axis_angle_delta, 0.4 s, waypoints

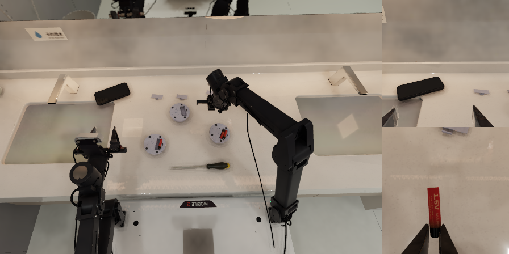R 420 -87 81, 38 9 -92, 3 -100 -9, 9. L 258 311 191, 100 -1 -2, -1 -100 4, 64. Camera -80 21 826, 48 -1 -88, -2 -100 -1

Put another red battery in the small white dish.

right position: 2.0 -12.0 -0.1; rotation: -0.43 -0.30 -0.85 7.7; gripper: 0.5
left position: 0.0 0.0 0.0; rotation: 0.18 0.29 0.94 0.1; gripper: 6.4
